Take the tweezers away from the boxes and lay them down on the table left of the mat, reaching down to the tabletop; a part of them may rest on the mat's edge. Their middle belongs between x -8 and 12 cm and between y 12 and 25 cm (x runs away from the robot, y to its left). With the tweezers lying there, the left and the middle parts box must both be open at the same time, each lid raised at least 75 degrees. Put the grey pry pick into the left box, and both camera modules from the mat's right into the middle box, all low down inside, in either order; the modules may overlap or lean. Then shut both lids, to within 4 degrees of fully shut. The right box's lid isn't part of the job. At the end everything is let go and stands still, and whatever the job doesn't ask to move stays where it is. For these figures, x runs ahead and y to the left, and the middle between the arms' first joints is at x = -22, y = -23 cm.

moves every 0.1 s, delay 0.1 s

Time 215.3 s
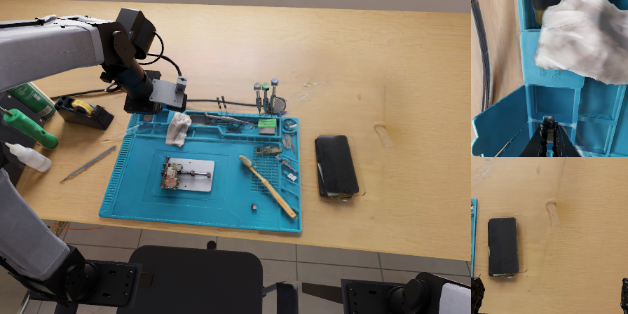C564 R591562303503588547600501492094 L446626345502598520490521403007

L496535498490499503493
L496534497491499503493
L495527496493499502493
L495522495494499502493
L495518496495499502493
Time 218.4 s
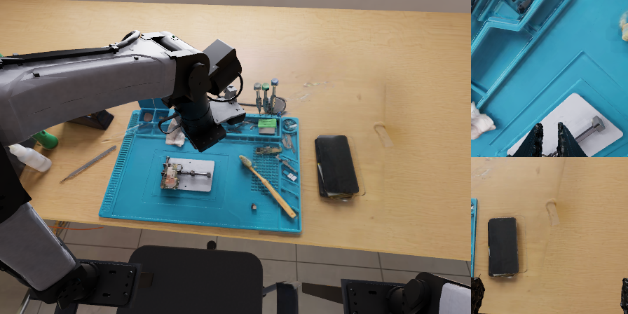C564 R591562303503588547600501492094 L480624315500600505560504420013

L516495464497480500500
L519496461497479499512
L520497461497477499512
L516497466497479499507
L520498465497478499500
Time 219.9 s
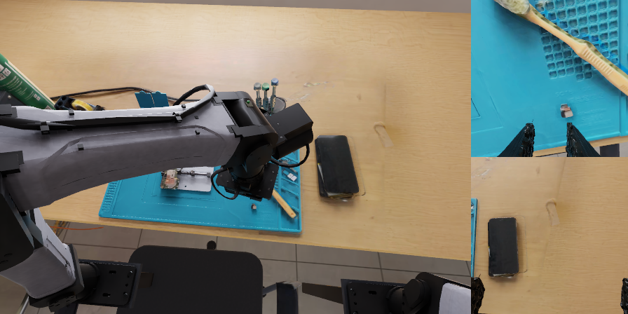C564 R591562303503588547600501492094 L505626288504600501595497470025

L509509491501495499500
L506509492501495500500
L505511491500496501500
L503513490500496501500
L502512490500497501500
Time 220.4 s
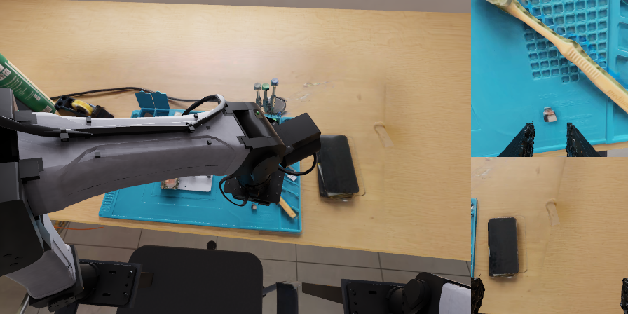C564 R591562303503588547600501492094 L508628286505600502597495476025

L501509491
L498508492
L496508492
L496508492500500503500
L495508492500500503500
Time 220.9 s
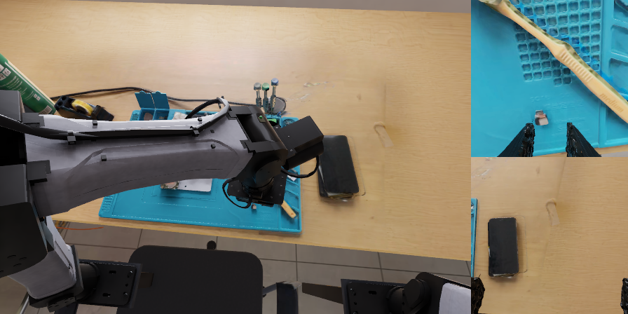C564 R591562303503588547600501492094 L509629286507600502597494478025

L496507493
L497505496
L498502499
hold
hold
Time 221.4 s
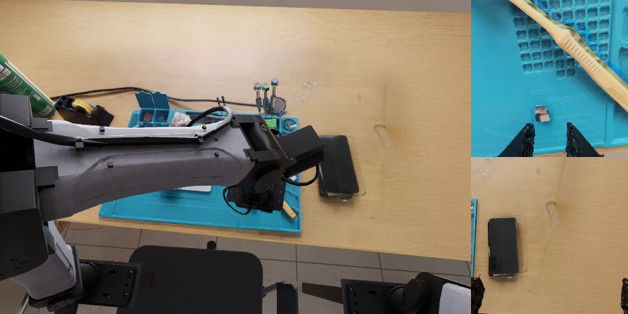C564 R591562303503588547600501492094 L509631284505600501597496478025

hold
hold
L498505501500494502500
L497511501499488503500
L495516500498487505500
L495518500498490505500
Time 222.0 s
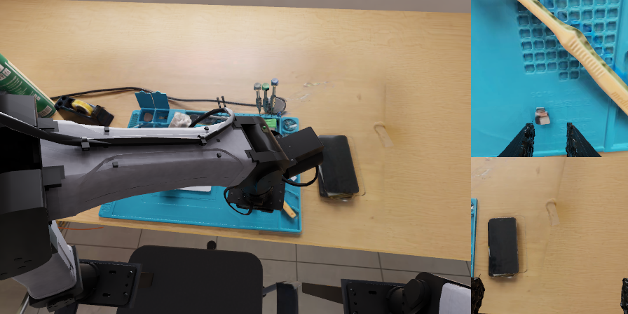C564 R591562303503588547600501492094 L509632284504600501599497484025

L494517500498494505500
L495515500499496505500
L496510501499498504500
L497506501
L497506501
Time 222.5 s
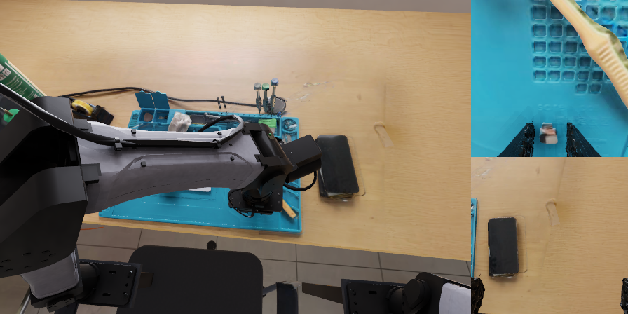C564 R591562303503588547600501492094 L507637283499600499600501490025

L497506501
L497506501
L497506501
L497506501500499502475
L497506501500499502475
L496506501499499503490
L496506501499500503490
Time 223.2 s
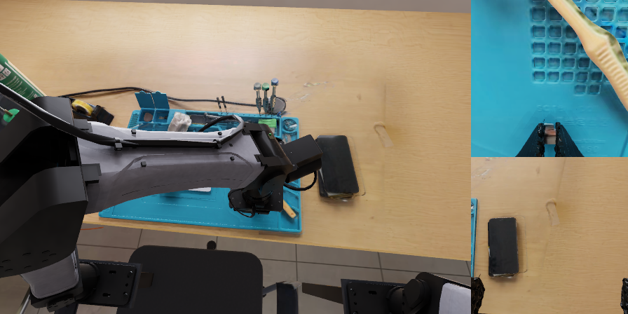C564 R591562303503588547600501492094 L508637283499600499600500491010

L496506501499500503490
L497492501
L497479501
L490463509501500502490
L483448517503500501490
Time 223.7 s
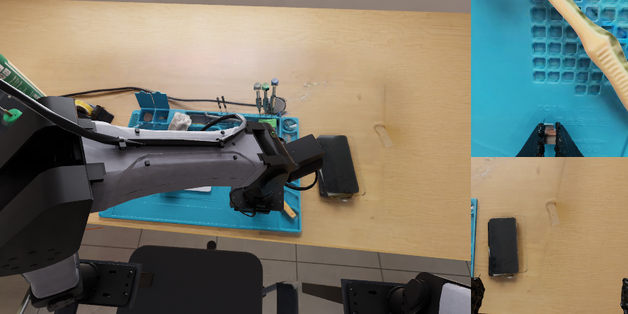C564 R591562303503588547600501492094 L507637283497600498600502491010

L474452526506500499490
L468456534508501497490
L464463538509502496490
L470473526507503498490
L472479525507504498490
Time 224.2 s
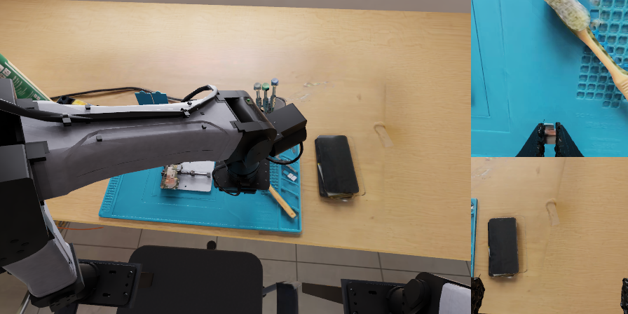C564 R591562303503588547600501492094 L499628293496600502600504494010

L473479528509505497490
L470477534510505495490
L478475532511504494490
L480475533511504494490
L480477534512505494490
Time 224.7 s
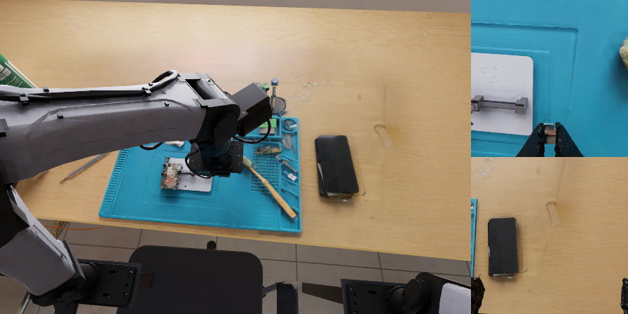C564 R591562303503588547600501492094 L487628302494600507600506494010

L474478537512505494490
L479477532511504494490
L480476534512504494490
L480476534513505494490
L474476538514505494490
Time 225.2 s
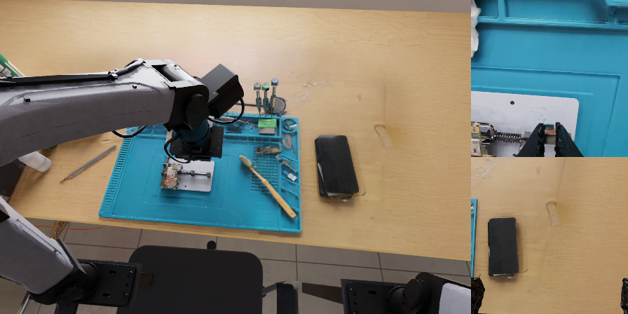C564 R591562303503588547600501492094 L477628311495599512600506493010

L479476533513504495490
L480475534513504495490
L480476535514505495490
L474476539514505495490
L479476533513504495490
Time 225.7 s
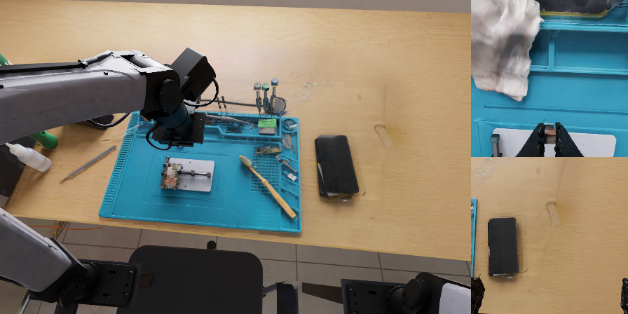C564 R591562303503588547600501492094 L467627321497598518600504493010

L479477533514504495490
L478479531515505495490
L474480533515505495490
L478479531514504495490
L486480529514505495490
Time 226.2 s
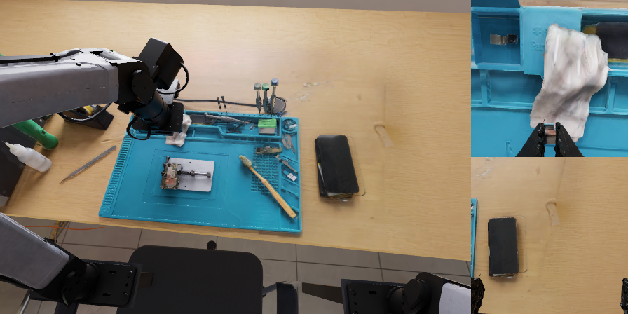C564 R591562303503588547600501492094 L455629330497597524600505494010

L493483525513506495490
L494486523512505495490
L493486523511504495490
L495486521510504495490
L497487519509504495490
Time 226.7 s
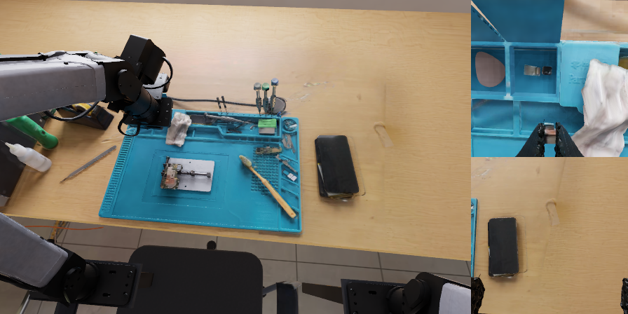C564 R591562303503588547600501492094 L449630336498595530600505493010

L499489516508504495490
L499491515507504495490
L498492515507503496490
L498493514506503496490
L500492512506503496490
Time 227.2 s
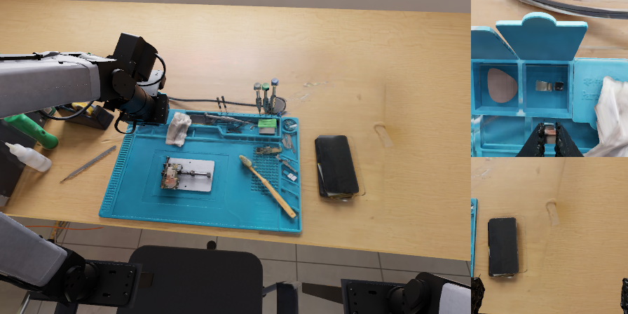C564 R591562303503588547600501492094 L446630339499594533600504492010

L502491511506503496490
L503489510506503496490
L503489509505503496490
L503489509505503496490
L503489509505503496490
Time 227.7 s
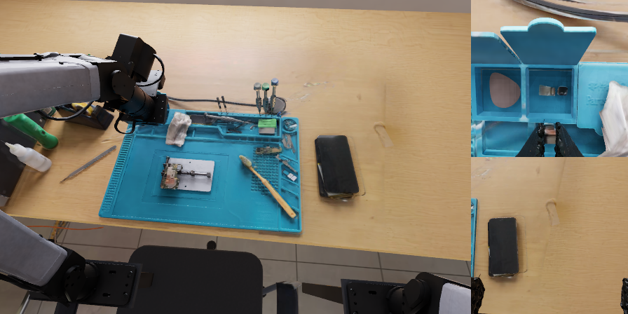C564 R591562303503588547600501492094 L446631340499594534600504491010

L503489508505502497490
L503490506504502497490
L502491504503501498490
L501492503
L500492502
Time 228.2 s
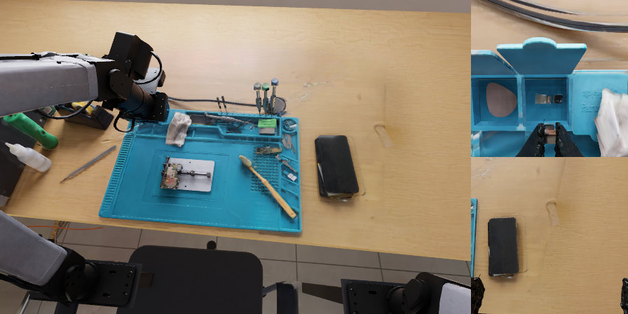C564 R591562303503588547600501492094 L447630341503593536599501489010

L500493501
L500494501
L500497500
hold
hold
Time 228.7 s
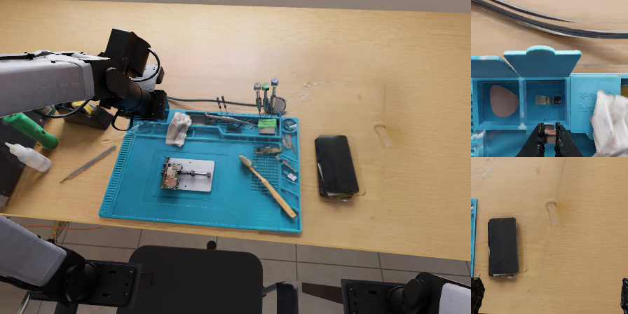C564 R591562303503588547600501492094 L447628342504593538599501489010

hold
L499507505498499501490
L499514511497499501490
L499519514496498501490
L499523517495498501490
L499522516495499501490
L500519516496499501490
L501514512
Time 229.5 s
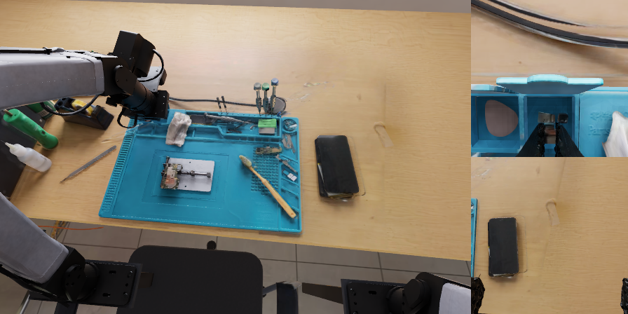C564 R591562303503588547600501492094 L446633345502594534600501491010

L501511508
L501508505
L501508505
L501508505
L501508505
L500506503499500501514
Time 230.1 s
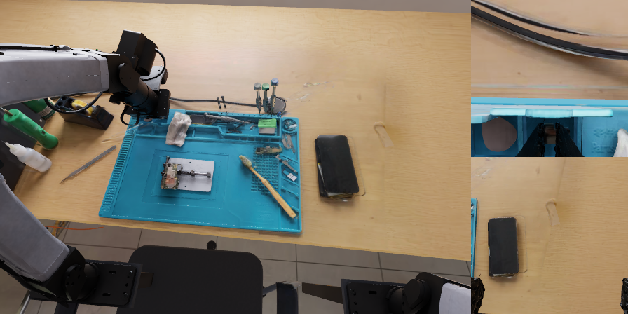C564 R591562303503588547600501492094 L446635347502594533600502491010

L500503501499500500506
L500492497
L499484494
L497472490498500500522
L495460485497500500522
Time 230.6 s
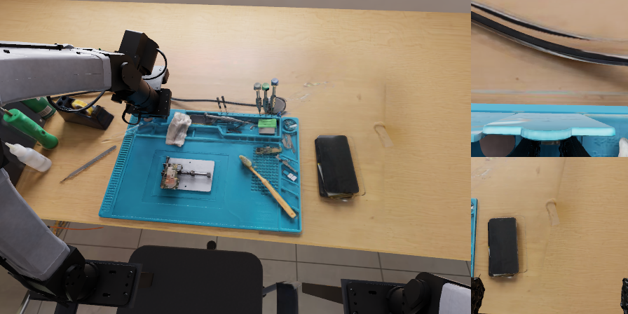C564 R591562303503588547600501492094 L446635348501595532600502491021

L487447486494500501511
L478433487490501501509
L480441487492501501500
L486467481492501501500
L495494471490502502500
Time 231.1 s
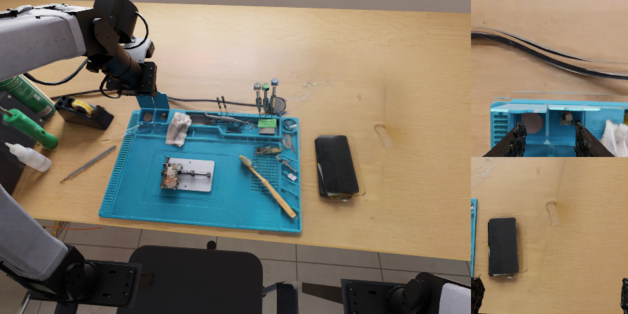C564 R591562303503588547600501492094 L441619351501595531600501493036

L499501474491502501500
L501498482494502501500
L501497485496502500500
L501496488497502500500
L501496492
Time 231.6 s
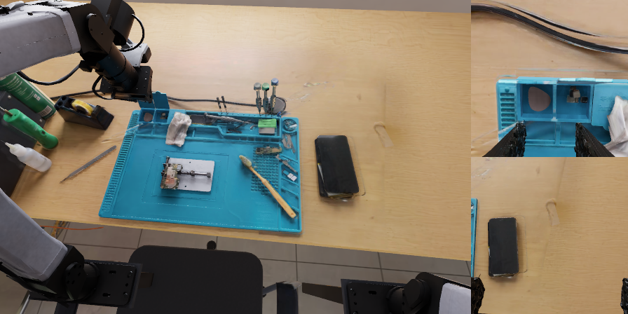C564 R591562303503588547600501492094 L440619346500597523600502492036

L501496495
L501498497
L501501498
L501503498
L501503499
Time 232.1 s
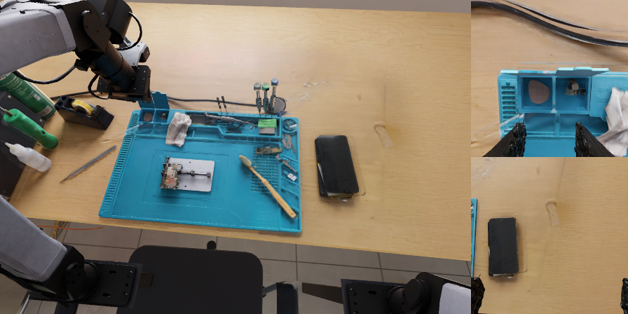C564 R591562303503588547600501492094 L440617345501597523600501491036

L501502499
hold
hold
hold
hold
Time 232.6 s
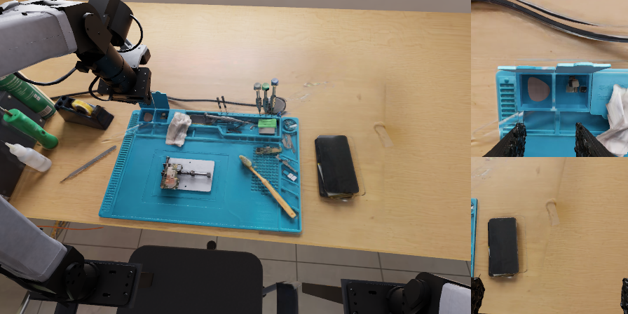C564 R591562303503588547600501492094 L440618344501597522600501491036

hold
L501498513497500500500
L503496524494500501500
L505496539492500501500
L504504543489499501500
L500512527487499502500
L497517521486499502500
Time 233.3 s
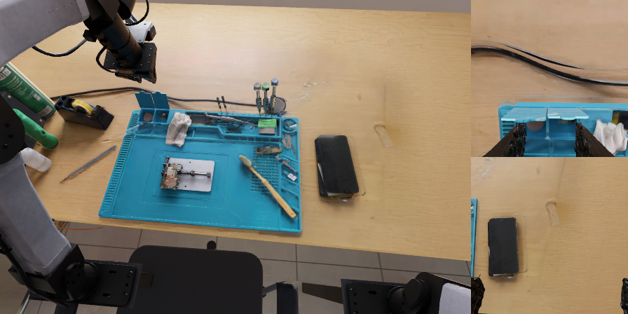C564 R591562303503588547600501492094 L443613359501598521600501490036

L496519520487500502500
L496527517488499501500
L495537506488499501500
L492537486487499502500
L491529481489499502500
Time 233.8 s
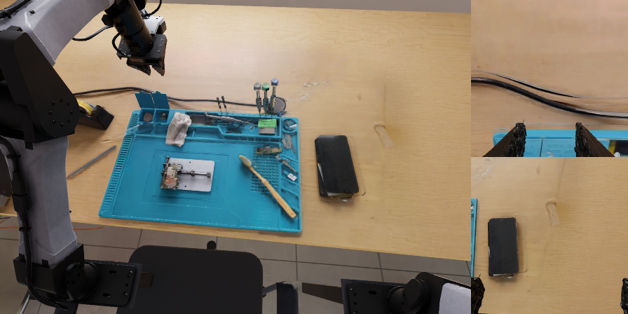C564 R591562303503588547600501492094 L445619367500599512599501489036

L490519475492499501500
L492506474496499500500
L493492477
L494485480505499499500
L495491483506498499500
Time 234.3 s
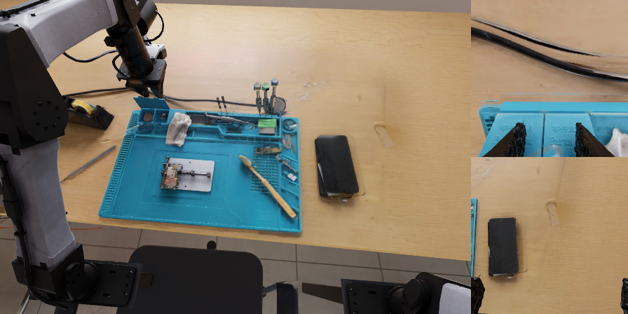C564 R591562303503588547600501492094 L443625353498600499599502489036

L496499484505498499500
L496507485504498500500
L496511486503498500500
L497511492504498500500
L499510499505498500500
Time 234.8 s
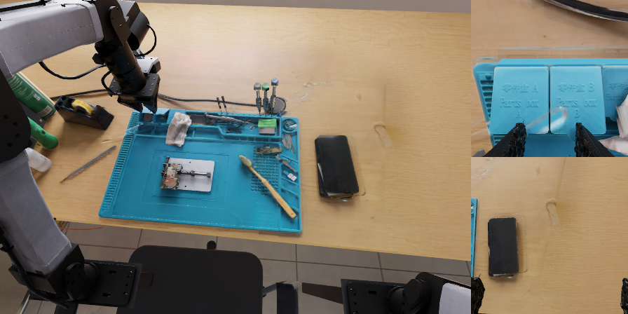C564 R591562303503588547600501492094 L441626342499600499599501488036

L500510506505498500500
L500512509505498500500
L500513509505498500500
L500515507504498500500
L499516507503498500500
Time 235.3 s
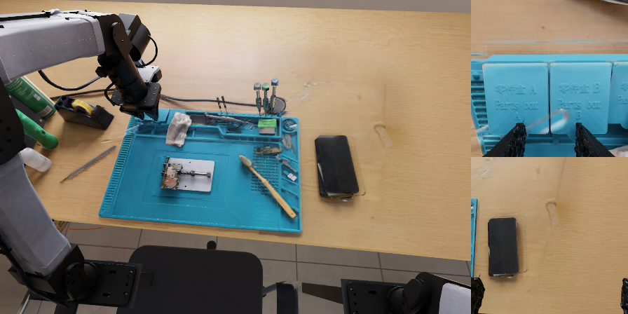C564 R591562303503588547600501492094 L441631341499600501599501488036

L500516508503498500500
L499513508503498500500
L499511507
L499509506
L499508505
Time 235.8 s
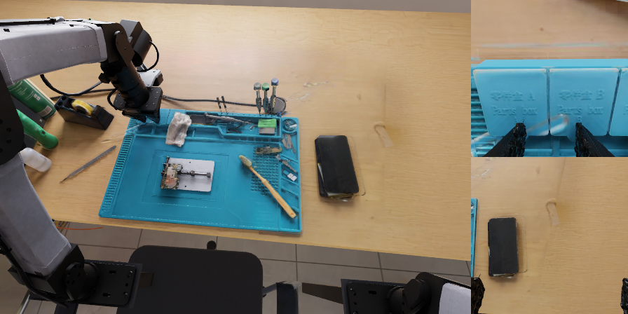C564 R591562303503588547600501492094 L441634341499600503599501488036

L499508505
L499508505
L499499504
L499491503
L499476499504498500523
L498462495507498500523
L498449489513498500512
L498442484517499499500
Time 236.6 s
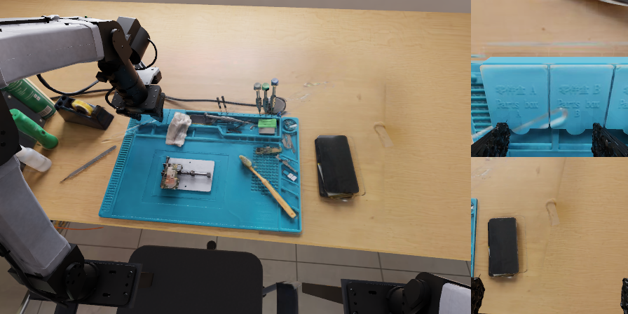C564 R591562303503588547600501492094 L441630340500600506599500490059

L498457487513499500500
L498475495508499501500
L497492502503498502500
L496500500
L497499500
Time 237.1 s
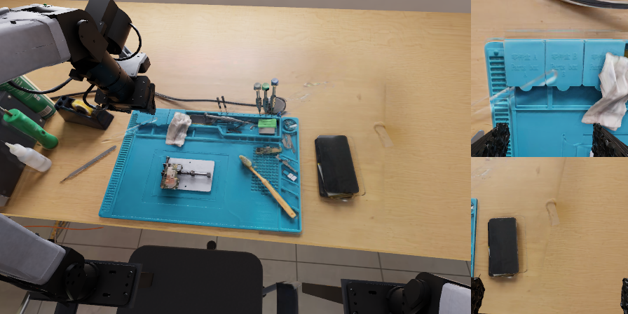C564 R591562303503588547600501492094 L441617336503598519599499490059

L497499500
L497499500
L498499500
L498499499
hold
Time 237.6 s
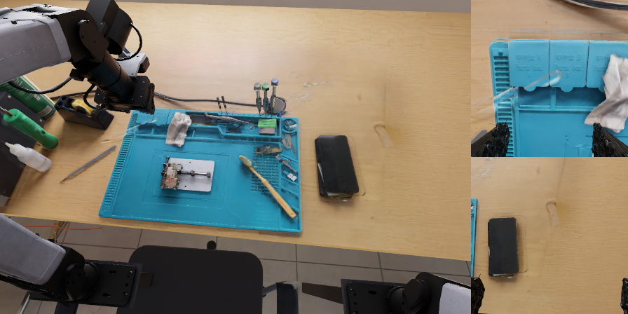C564 R591562303503588547600501492094 L441617337501598519600501491059

hold
hold
hold
hold
hold
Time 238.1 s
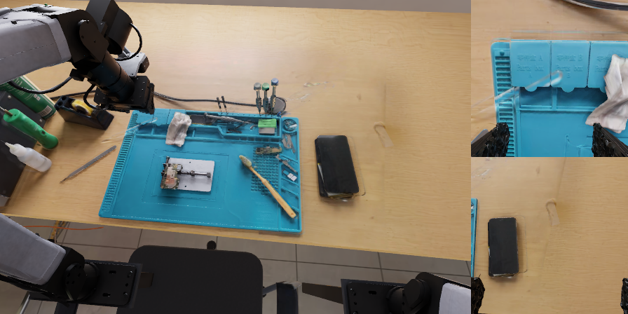C564 R591562303503588547600501492094 L440617337500598519600501491059

hold
hold
hold
hold
hold
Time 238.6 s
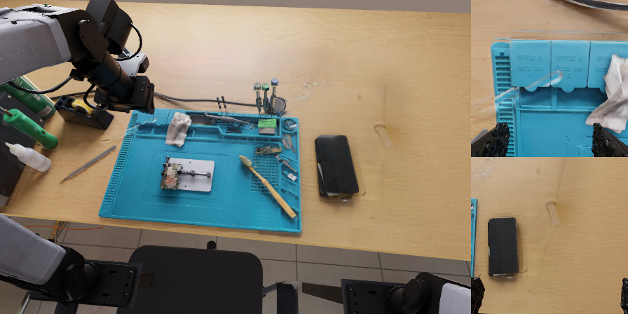C564 R591562303503588547600501492094 L440617337500598519600501491059

hold
hold
hold
hold
hold
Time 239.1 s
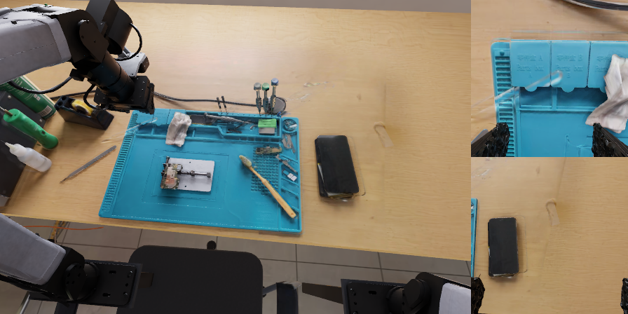C564 R591562303503588547600501492094 L440617337500598519600501491059

done
